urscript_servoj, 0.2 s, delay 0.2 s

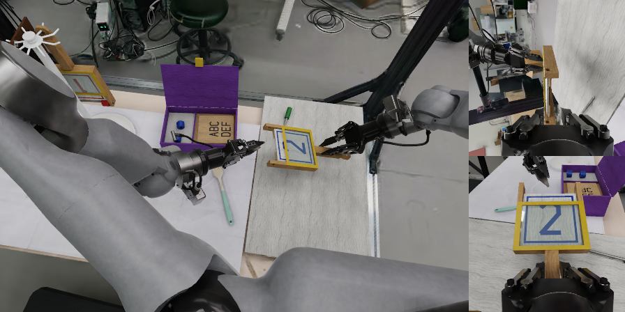R joints 37 57 -107 80 69 16 -45, 465 -9 96, -15 74 -65, 98 19 0, 22. L joints 121 38 -26 -113 18 6 -52, 423 169 150, 57 -76 -33, -8 34 -94, 25. Camera 6 173 872, 46 7 -88, 15 -99 0
servoj([0.6504, 0.9864, -1.8747, 1.3941, 1.2097, 0.2836, -0.7805]) # right
rq_move(191) # right
servoj([2.1107, 0.6574, -0.4583, -1.9718, 0.3074, 0.1002, -0.9076]) # left
rq_move(183) # left

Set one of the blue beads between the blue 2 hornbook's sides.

servoj([0.7056, 0.9412, -1.9160, 1.5468, 1.1920, 0.1522, -0.6317]) # right
rq_move(255) # right
servoj([1.8827, 0.7698, -0.2769, -1.9446, 0.2857, -0.0475, -0.7818]) # left
rq_move(150) # left
